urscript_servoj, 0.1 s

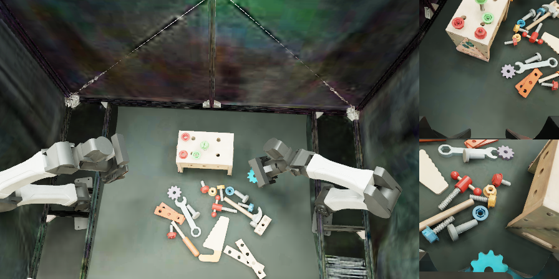R joints -22 68 38 -26 -28 -49, 104 -199 66, -13 67 -73, 92 36 17, 49. L joints 10 55 71 -70 0 0, 65 274 224, 19 -55 -81, -94 -34 0, 48. Camera -274 -38 1347, 38 1 -93, 2 -100 0
servoj([-0.3820, 1.1920, 0.6631, -0.4469, -0.4820, -0.8530]) # right
rq_move(86) # right
servoj([0.1806, 0.9622, 1.2349, -1.2213, 0.0070, 0.0011]) # left
rq_move(89) # left

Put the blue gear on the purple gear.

servoj([-0.2695, 1.2589, 0.7763, -0.4571, -0.4013, -0.6719]) # right
rq_move(232) # right
rq_move(87) # left
